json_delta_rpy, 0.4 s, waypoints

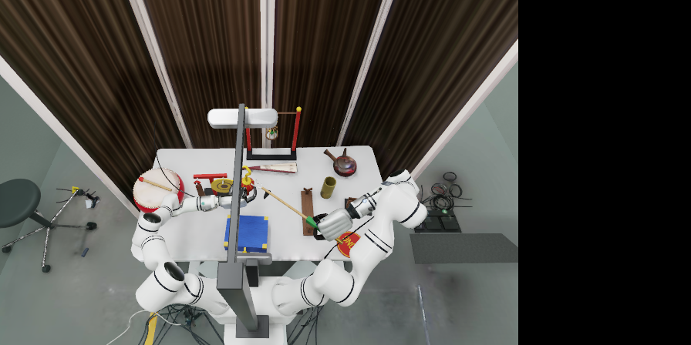R 228 -221 334, 26 29 -92, -75 66 -1, 19, tips -9 96 113, -26 114 144, -23 74 84, -38 78 71, -54 82 61. L 442 42 250, 89 -44 -13, -45 -89 0, 61, tips -4 84 130, 11 134 151, 15 79 82, 32 81 74, 49 84 68. Camera -158 -37 1309, 53 2 -85, 1 -100 -2

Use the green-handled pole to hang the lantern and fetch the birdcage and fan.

{"right": {"position": {"x": 24.1, "y": 29.8, "z": 0.9}, "rotation": {"roll": -1.4, "pitch": -0.1, "yaw": 0.1}, "grip": 0.00, "thumb": {"thumb_x": 0.0, "thumb_y": 0.0, "thumb_z": 0.1}, "index": {"index_x": 0.0, "index_y": -0.1, "index_z": 0.0}}, "left": {"position": {"x": -0.8, "y": -2.3, "z": 1.4}, "rotation": {"roll": -0.2, "pitch": -0.7, "yaw": -0.4}, "grip": 0.14, "thumb": {"thumb_x": 0.0, "thumb_y": -0.6, "thumb_z": 0.6}, "index": {"index_x": 0.0, "index_y": -0.3, "index_z": 0.0}}}
